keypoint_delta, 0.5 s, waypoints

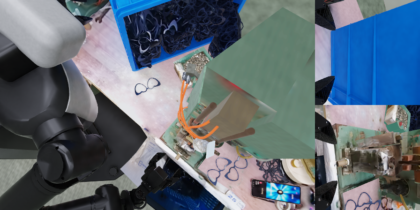R 65 953 -10, 57 66 48, 68 -5 -73, 77. L -288 804 624, 77 58 27, 34 0 -94, 92. Camera 1059, 0 97 24, 100 0 0

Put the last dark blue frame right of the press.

R408539648497470526509481525
